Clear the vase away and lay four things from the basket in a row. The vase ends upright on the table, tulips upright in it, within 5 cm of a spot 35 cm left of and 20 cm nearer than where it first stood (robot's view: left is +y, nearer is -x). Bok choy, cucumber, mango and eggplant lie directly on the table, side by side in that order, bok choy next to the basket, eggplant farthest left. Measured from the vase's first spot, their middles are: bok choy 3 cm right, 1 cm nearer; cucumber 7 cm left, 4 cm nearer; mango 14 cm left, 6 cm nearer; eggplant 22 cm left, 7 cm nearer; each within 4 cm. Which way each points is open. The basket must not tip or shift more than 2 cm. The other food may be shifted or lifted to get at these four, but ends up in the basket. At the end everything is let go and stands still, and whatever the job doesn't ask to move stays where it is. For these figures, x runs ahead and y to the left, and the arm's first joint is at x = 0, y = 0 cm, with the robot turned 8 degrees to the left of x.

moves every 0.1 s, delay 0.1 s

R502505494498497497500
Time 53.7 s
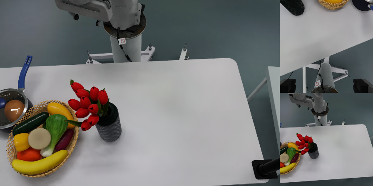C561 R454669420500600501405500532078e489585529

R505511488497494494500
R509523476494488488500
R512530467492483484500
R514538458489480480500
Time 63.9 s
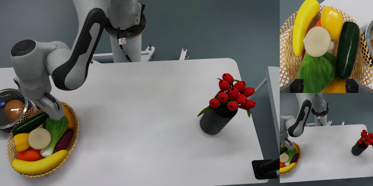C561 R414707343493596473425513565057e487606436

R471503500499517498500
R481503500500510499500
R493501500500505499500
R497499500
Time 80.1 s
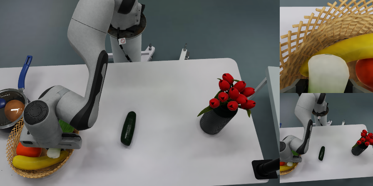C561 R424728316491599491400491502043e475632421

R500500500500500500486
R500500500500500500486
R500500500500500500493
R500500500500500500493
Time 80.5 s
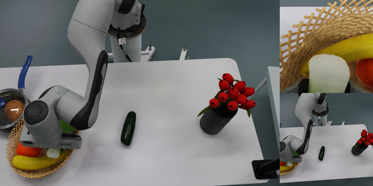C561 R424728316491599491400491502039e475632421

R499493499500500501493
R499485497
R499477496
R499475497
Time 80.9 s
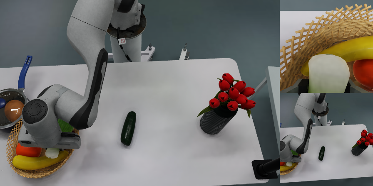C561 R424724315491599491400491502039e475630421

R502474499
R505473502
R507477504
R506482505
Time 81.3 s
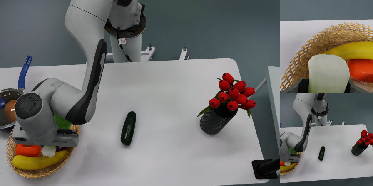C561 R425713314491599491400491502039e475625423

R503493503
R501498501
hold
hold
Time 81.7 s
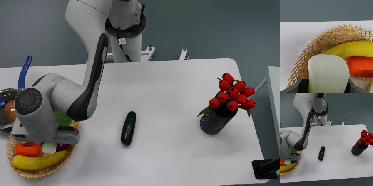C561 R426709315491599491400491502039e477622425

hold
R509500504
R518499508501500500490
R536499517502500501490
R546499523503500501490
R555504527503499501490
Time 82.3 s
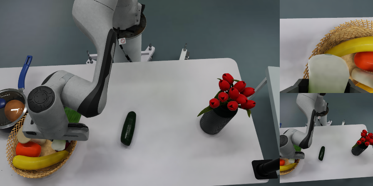C561 R437709320490599494400491501039e481618428

R555508527503499501490
R553512527503500502490
R553514527502500502490
R540524520501499501490
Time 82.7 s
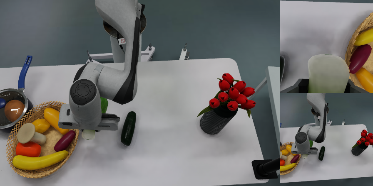C561 R461714330489599499401489500039e492610434

R525533514501499500490
R506541505
R501542500501500500490
R500531498
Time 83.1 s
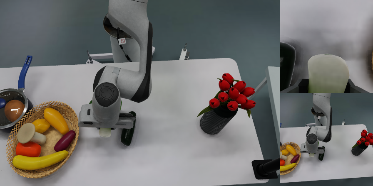C561 R470728336488599500401488498039e497612433

R501521497
R501513498
R500514499
R500509499499500499526
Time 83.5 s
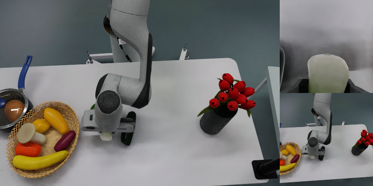C561 R470737336488599501401488498038e497618429

R500502499499500499526
R500499500500500500518
hold
hold
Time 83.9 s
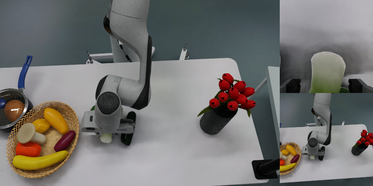C561 R470739335488599500401488499064e497619428

hold
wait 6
R501490499
R502480499
R504462501501498499500
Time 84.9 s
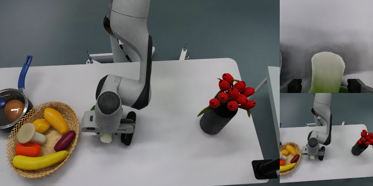C561 R471737335487599500401487498062e497618429

R503453503502497498500
R487454503506486495516
R472461503509476493516
R454474501511473490507
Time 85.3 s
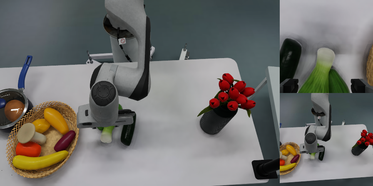C561 R468718336491600504402492482075e492609435

R450482501511471490500
R450487500512470490500
R451487500512470490500
R449491499512471490500
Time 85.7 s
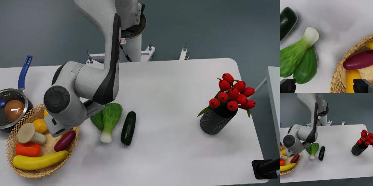C561 R444710337501598522423515438078e476613431

R446497499511472490500
R453511499509476492500
R461519499507481494500
R476518499505488496500
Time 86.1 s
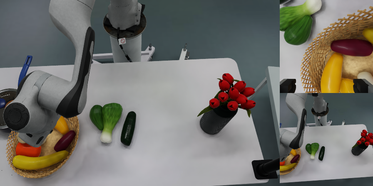C561 R425712338502594534450531419078e466623426

R484512499503493497500
R493502498501497498500
R498499499
R501498500
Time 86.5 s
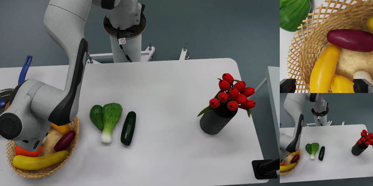C561 R419717338501592538458535416078e462631423

hold
hold
hold
hold
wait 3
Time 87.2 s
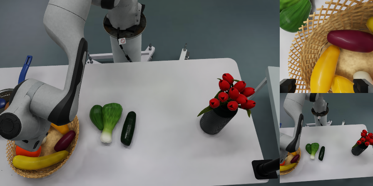C561 R420717338502592538458535416078e462630423

hold
R500509504500499502500
R500518508500499503500
R500528512500499505500
R500531514501499506500
R499527513501499505500
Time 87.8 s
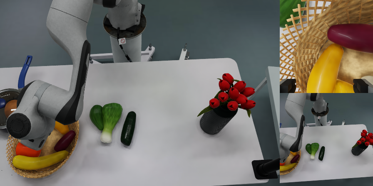C561 R419725342497592539458534416078e463629423

R499523510500500503500
R497516506
R498515506
R499508502500500501495
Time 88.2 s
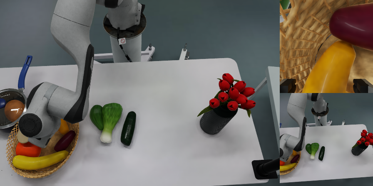C561 R419734346494592539457533416078e464630423

R499503500500500501495
R500499498500500501490
R500500499500500500490
R500500500500500500490
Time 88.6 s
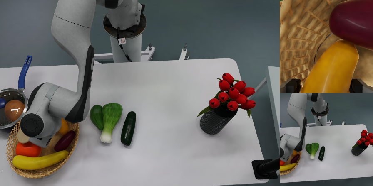C561 R419736346493592539457533416063e464630423

R499500500500500500490
R499500500500500500490
R500500500500500500490
R500500500500500500495
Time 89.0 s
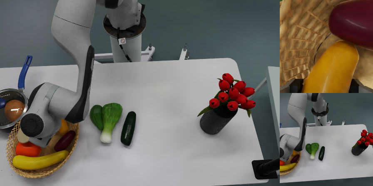C561 R419736346493592539457533416058e464630423

R500500500500500500495
R500491500500500500495
R500481500500500500505
R502471500
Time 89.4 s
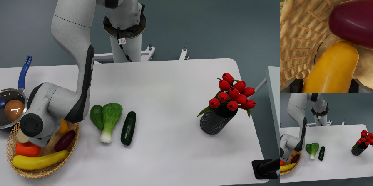C561 R419734346493592539457533416058e464629423

R503469501
R507466501
R510460500
R510464500
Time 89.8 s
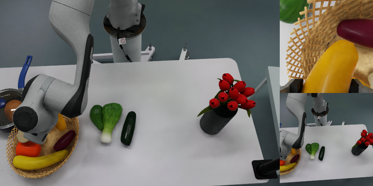C561 R421720346493592539457533416058e465622426

R508474501
R503492502
R501499502
hold
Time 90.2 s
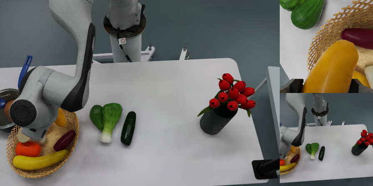C561 R423711345493592539457533416058e467617429

hold
hold
hold
hold
hold
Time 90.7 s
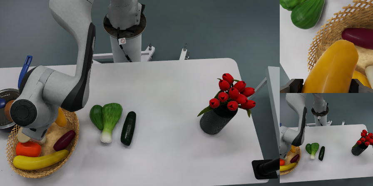C561 R423711346493592539457533416057e467617429

hold
hold
hold
R509499499498503500500
R518499497497505501500
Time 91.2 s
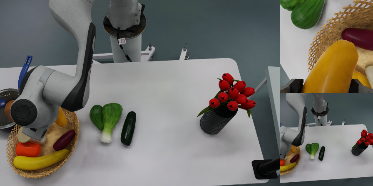C561 R424711346493592539456532416057e468616429

R537498496495510501500
R549499495494514502500
R559502494492516502500
R562504494492518502500
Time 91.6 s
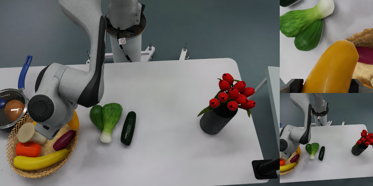C561 R441710343497595532442525423057e473612432

R563508494492518502500
R562509494492517503500
R562512493492516503500
R561514494492516502500
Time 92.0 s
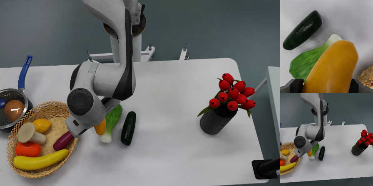C561 R468713340500598521422513439057e482607435

R560514493492517502500
R560514493492517502500
R560514492493516502500
R559516492493516502500
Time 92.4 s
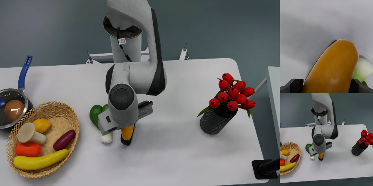C561 R495719337501600509409505459057e492608436

R540524493493514502500
R524532495494512502500
R506531497496508501500
R503522498498504501500
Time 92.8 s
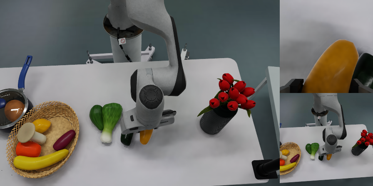C561 R511730335499600500403499477057e500613434

R501513498
R500513498
R499510498500501500514
R500503498500501500513
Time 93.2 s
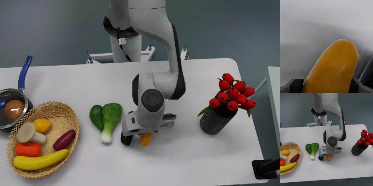C561 R511736335498600499402498480059e501617431

R500500499500500500509
hold
hold
hold
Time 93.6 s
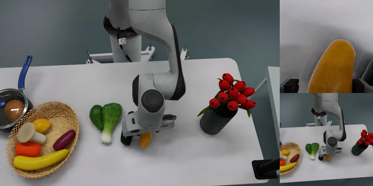C561 R511736335498600499402498480070e501617431

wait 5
R500490500
R500479500
R492464501500503499495
R484458503499507498495
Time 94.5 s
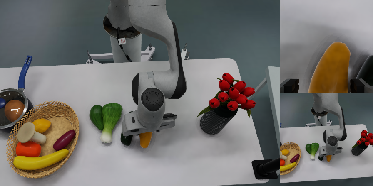C561 R511731334499600499402498481068e500614433

R461470503498516495500
R446484502497523492500
R434493500496525491500
R439489500496525491500
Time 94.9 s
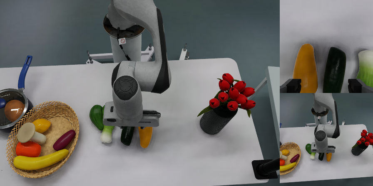C561 R493720334506600494401506508064e493606437

R443486501496524491500
R441488501496524491500
R439491501496525491500
R440490500496525491500
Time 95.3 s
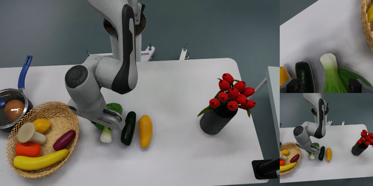C561 R465715334515598484413521545064e481603439

R441495499496523492500
R439501499496522493500
R445510498497518494500
R453514497498514495500
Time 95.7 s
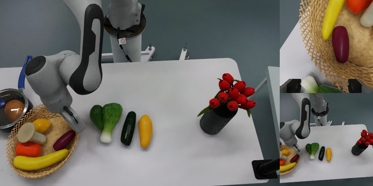C561 R439713335518595473436532570064e472604439

R469512497498509496500
R479508498499506498500
R493502499
hold
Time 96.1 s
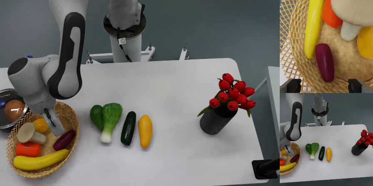C561 R426718334519593469447536577064e466608436

hold
hold
hold
hold
R502509497500500500496
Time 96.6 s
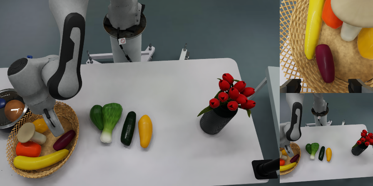C561 R426718334519593469448536577064e465609435

R504519493
R505531488
R505535486499501500500
R504529488
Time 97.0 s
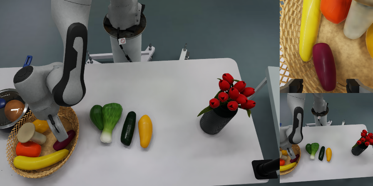C561 R428727331518593469448536577059e465614432

R503524490
R503517491
R502515493
R501508496499500500495
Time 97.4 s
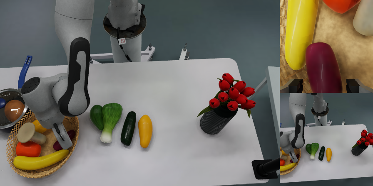C561 R430737327518593469448536577059e464621427

R500502498499500500495
R499499499499500500490
R500500500499500500490
R500500500500500500490
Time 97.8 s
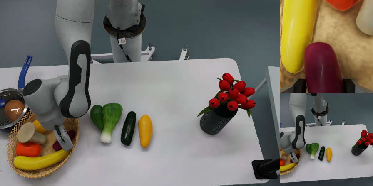C561 R430738327518593468448537577049e464623426

R500500500500500500495
R500500500500500500495
R500490500500500500495
R500480500500500500505
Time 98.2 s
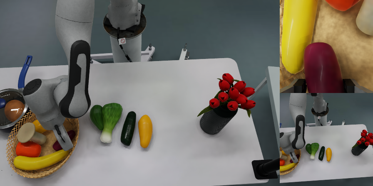C561 R430738327518593468448537577049e464622427

R501471501
R502471501
R507468502
R510462502
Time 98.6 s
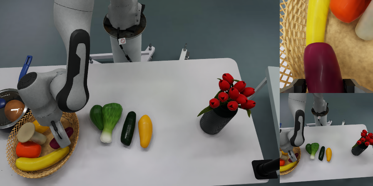C561 R430726326518593467448537577049e465616430

R511465502
R508475502
R502492502
hold
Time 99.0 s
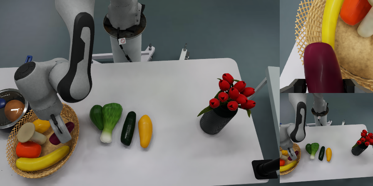C561 R434713327518593467448537577049e468608435

hold
hold
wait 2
R509499500501498501500
R518499501502497501500
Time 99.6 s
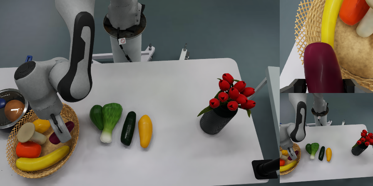C561 R434713327518593468448537577049e469608435

R536498502503495502500
R545498504504492503500
R555499505505491504500
R558501505506490504500
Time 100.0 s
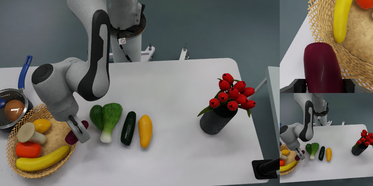C561 R451713327518595474439531573049e475606436

R559504505506490504500
R558505504506491504500
R556508505505491504500
R557510504505491503500
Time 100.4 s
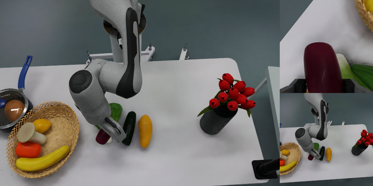C561 R477715329515598485427521564049e485605437

R557512503505491503500
R557511502505491504500
R557511502505491504500
R558511502505491503500
